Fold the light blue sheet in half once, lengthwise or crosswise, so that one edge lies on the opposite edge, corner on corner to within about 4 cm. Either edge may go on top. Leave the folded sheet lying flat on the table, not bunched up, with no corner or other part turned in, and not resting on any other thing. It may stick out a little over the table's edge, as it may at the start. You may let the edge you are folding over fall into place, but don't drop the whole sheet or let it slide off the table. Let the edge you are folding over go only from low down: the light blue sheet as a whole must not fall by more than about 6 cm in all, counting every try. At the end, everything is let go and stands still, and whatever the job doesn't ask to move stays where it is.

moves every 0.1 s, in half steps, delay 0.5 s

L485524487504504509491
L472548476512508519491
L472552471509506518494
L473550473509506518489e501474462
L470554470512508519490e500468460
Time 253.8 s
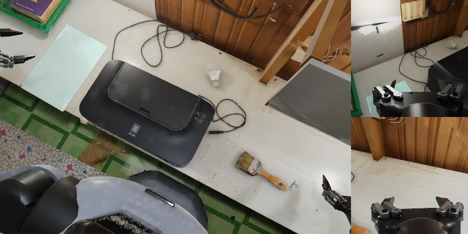C575 R626722264509560580599500489090e561679136 L390682357569558543553500415090e349655236

L471554470508508516493
L471554470509508518490
L470556470512508521491
L473550473509506518494
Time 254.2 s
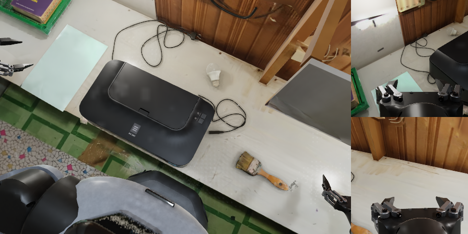C575 R626722264509560580599500489090e561679136 L384691353564563545547514413079e350655230

L475550472509506518489e509490469
L472554471512508519490e512494465
L473554469508506516493
L473550473511506517489
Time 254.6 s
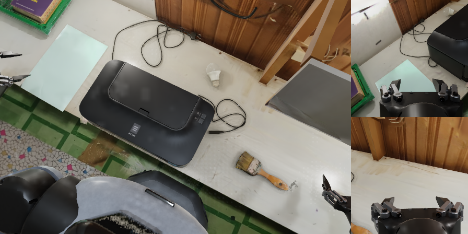C575 R626722264509560580599500489090e561679136 L377702347557568547539528412065e351652223

L471554472512510519491
L475550472508508516494
L471550474511506517495
L471550474512506519500
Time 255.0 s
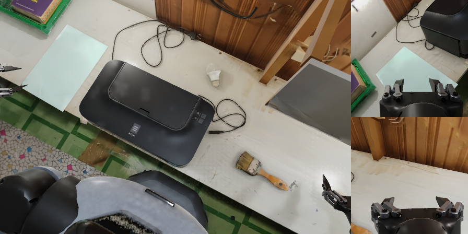C575 R626722264509560580599500489090e561679136 L371713342550571549530539413055e353652216

L478548473510506515500
L491526487505504506500
L490522489504502504500
L486524489506504508500
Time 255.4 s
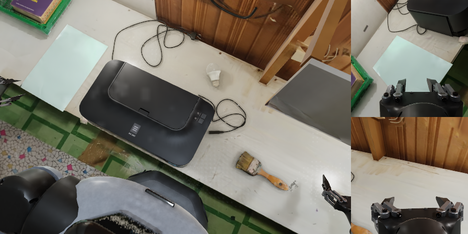C575 R626722264509560580599500489090e561679136 L366722337544573552520548415045e356654211

L486526485504502509500
L490520489504502507500
L495516494
L496514496504502503500
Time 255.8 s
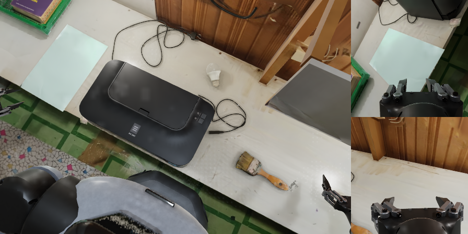C575 R626722264509560580599500489090e561679136 L362729333539574555511555417042e360657206

L493512495
L495510494502500504500
L495510494e500490496
L497510495502502504500e498488496
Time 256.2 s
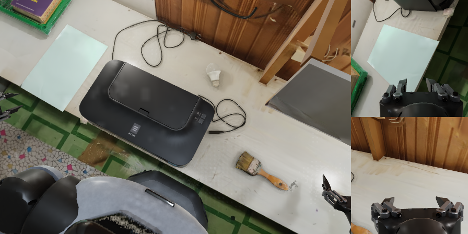C575 R626722264509560580599500489090e561679136 L359733331536574556506558419042e362659204

L497510495
L498506496
L499504498
hold
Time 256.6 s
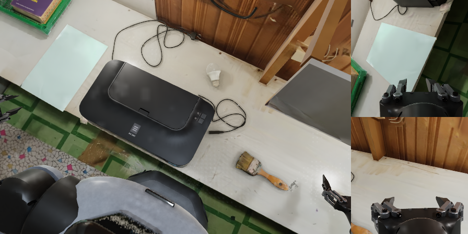C575 R626722264509560580599500489090e561679136 L357735330534574558504560420042e363660203

hold
L512522510512508505508
L524542521523518511508
L532552524527522509514
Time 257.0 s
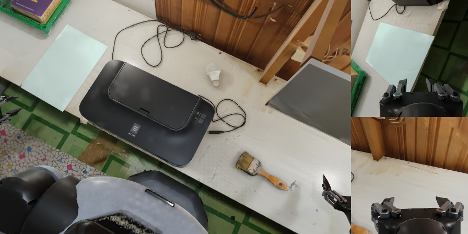C575 R626722264509560580599500489090e561679136 L357736329534574558503560420042e363661203

L529550528527520509510e512540514
L525548528527518509507e498518519
L526550521523522511500
L521548521518516509500
L519540520512510505500e483500529
L514528515510508502500e471480528
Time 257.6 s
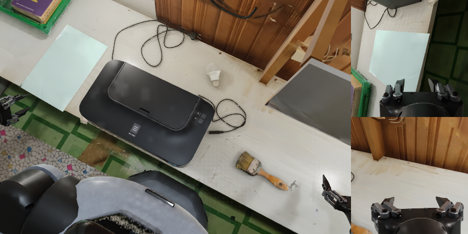C575 R626722264509560580599500489090e561679136 L362745335536565566486574435057e367670205

L509530504502506504500
L504528504
L507518510e474476524
L505514511e467464528
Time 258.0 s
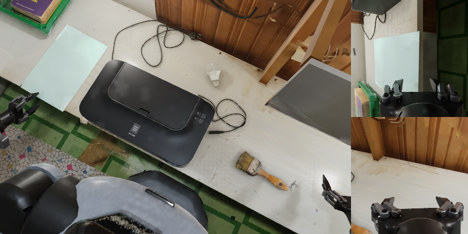C575 R626722264509560580599500489090e561679136 L366753339540559570474581448059e367673208

L504518500
L504514498
L501510502e478472522
L501512502e471464528
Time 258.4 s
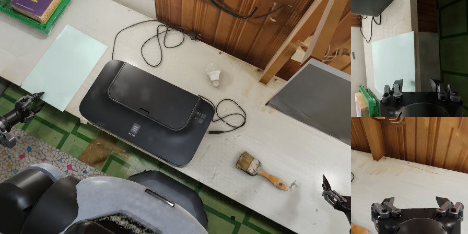C575 R626722264509560580599500489090e561679136 L368757342541557571471582451059e363671213

L501518493
L499512494
L500508496e494492505
L500506496e496492504
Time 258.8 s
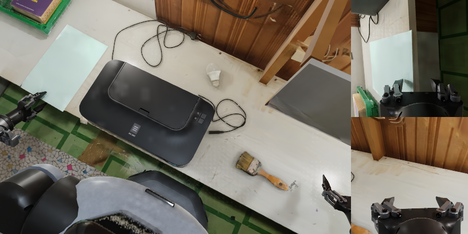C575 R626722264509560580599500489090e561679136 L368759343541557572472582451059e359667217

L499508494
L499506494
L499506494
L499506494
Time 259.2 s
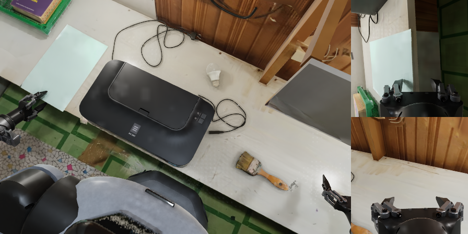C575 R626722264509560580599500489090e561679136 L369760343542557571471582451060e356664220

L499506494
L500506496
L498506496
L498504496
L498504496
L498504496
L498504496
L498504496
L498504496
L498504496
L498504496
L497506495
L498510492
L493510486
L489508479e485470510
L484508472e481460512
L483510470
L485500479508498494500
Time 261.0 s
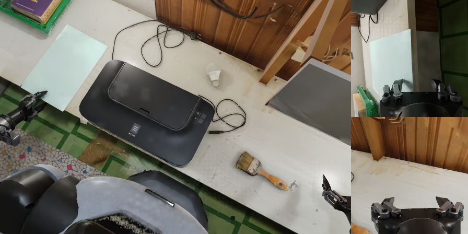C575 R626722264509560580599500489090e561679136 L369761343542557571471582451061e355662221

L489492487521498488500
L492484497528498484490e504520512
L496476506530498483490e500518522
L496478506528500484487
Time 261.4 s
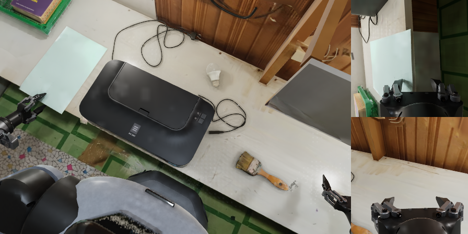C575 R626722264509560580599500489090e561679136 L367761340542556571471583452061e354659221

L496476506528498484492
L494474510530498483493
L496474511530498483500e511544535
L495484512518498491500e504522530
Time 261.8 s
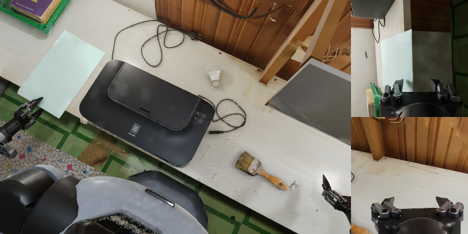C575 R626722264509560580599500489090e561679136 L366758337547539579481592466053e355663221

L498494510505500497500
L496488511
L499486512
L498486510
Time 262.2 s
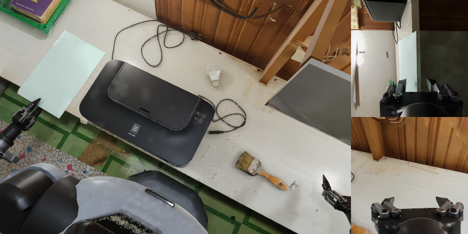C575 R626722264509560580599500489090e561679136 L366754337550517585492599485043e357670224

L499486512
L500488509
L498492505
L499494503
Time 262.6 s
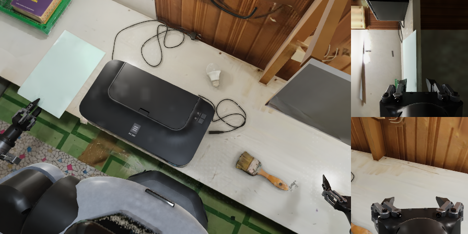C575 R626722264509560580599500489090e561679136 L366755337550516585493599486043e358672227

hold
hold
hold
hold
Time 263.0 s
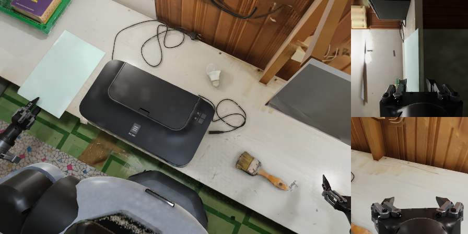C575 R626722264509560580599500489090e561679136 L366754338550515585493599487043e357672227

L500500500500500500460
L500500500500500500460
L500500500500500500470
L500500500500500500489
L500500500500500500492
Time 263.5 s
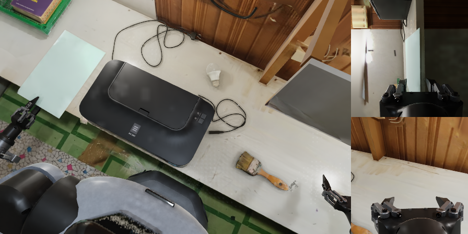C575 R626722264509560580599500489090e561679136 L366753338550514585493599487043e357672227

L500500500500500500492
L500500500500500500492
L502484499488500508492
L503468501476502514492
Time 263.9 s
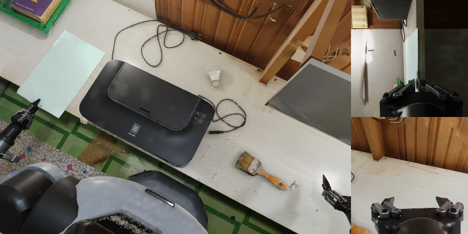C575 R626722264509560580599500489090e561679136 L366753338550514585493599487008e357671227

L508452503474504515492
L512448505474502515492
L514452506473502518492e467376510
L515450508473504518492e471376523
L521456507472506516492
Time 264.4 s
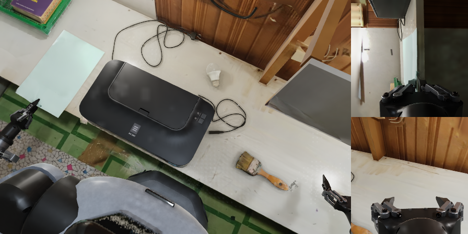C575 R626722264509560580599500489090e561679136 L365751338548525584488597478008e355663225

L516458510472502516492
L517458516472502516492
L518458518473504518492
L513472512486502512492e502482495
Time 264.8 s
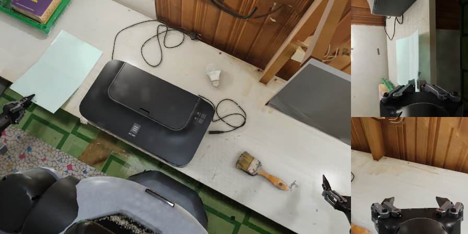C575 R626722264509560580599500489090e561679136 L365743339544544578478590462008e349643223

L507486505e504510485
hold
hold
hold
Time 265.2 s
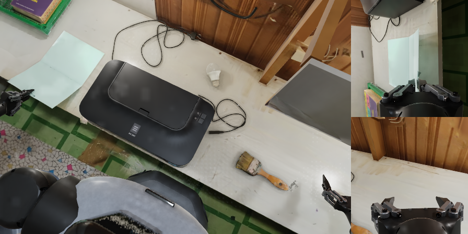C575 R626722264509560580599500489090e561679136 L368735342538567564467574441008e347626226

hold
L504488509486500507492
L510472520472500516492
L524456535471504519492e494492532
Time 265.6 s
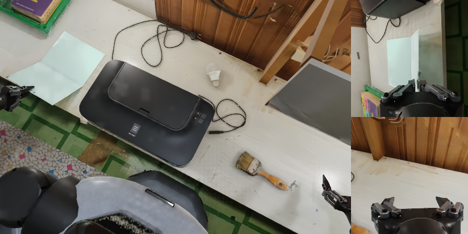C575 R626722264509560580599500489090e561679136 L369733343537568563466573441008e347623227

L525460532470504520492e491514536
L526458543471502519492
L529460546471502519492
L528470542470502520492e492528591
L523474542470502520492e496544600
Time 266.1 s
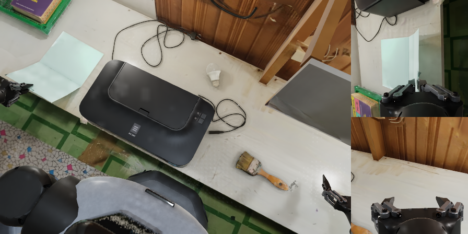C575 R626722264509560580599500489090e561679136 L370730344529582549459557429008e346620232

L529474553472500516492
L527478554470500517492
L526484552469500518492
L525490555470500520492e543524640
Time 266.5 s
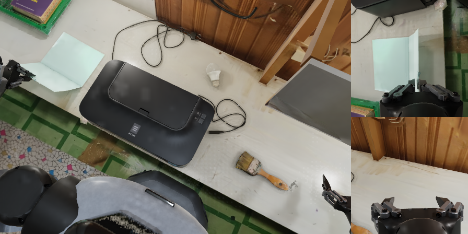C575 R626722264509560580599500489090e561679136 L374725350518594530453535419008e345621244

L529498559470498520492
L533502566469498518492
L520504544482498509492
L509510545489498510492e553478574
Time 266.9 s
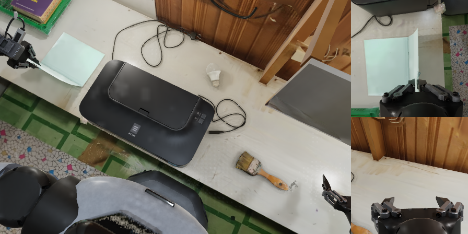C575 R626722264509560580599500489090e561679136 L380720359503600504449505414008e349628272

L519524551490498507492
L525528550490500507492
L514542542494498505492
L512556538
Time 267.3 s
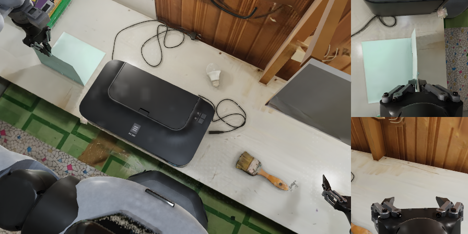C575 R626722264509560580599500489090e561679136 L386720369492599485449483416008e360629298

L509550527
L504552516e540496531
L502558513e539498530
L492542506500500504514
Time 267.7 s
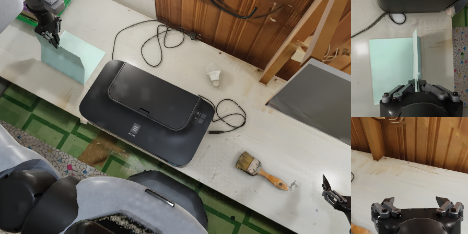C575 R626722264509560580599500489090e561679136 L391725378489597480450477417008e370627310

L495524503499498503512
L506506517504498498511
L519496533509500496500
L514496524507500496500
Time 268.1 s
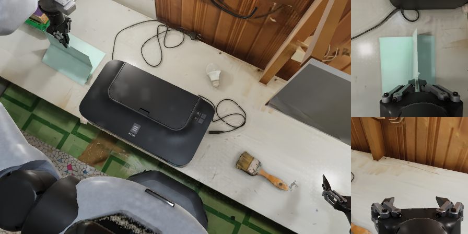C575 R626722264509560580599500489090e561679136 L394737384489597479450477417008e380628318

L512506521507500496500
L511514521507500496500e513494509
L510516520505500497500e516494510
L502508513
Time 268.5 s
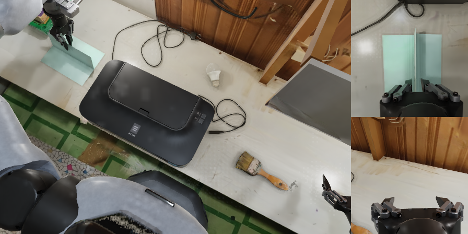C575 R626722264509560580599500489090e561679136 L395739387490598482450479416021e383628321

L502510508504500498500
L504514507
L502514504504500498500
L503510505
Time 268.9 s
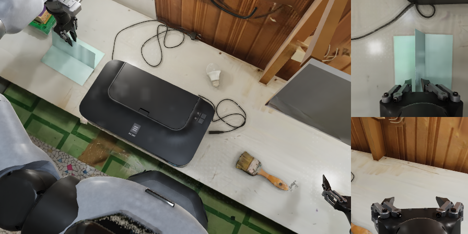C575 R626722264509560580599500489090e561679136 L398741391492599486449484415021e384628321

L502510504502500499500
L504512507504500498500
L504510507
L502506504
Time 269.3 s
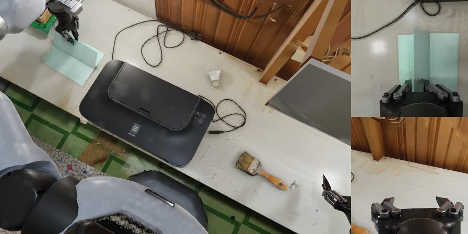C575 R626722264509560580599500489090e561679136 L399743393494599489449487415021e385628322

hold
hold
hold
hold
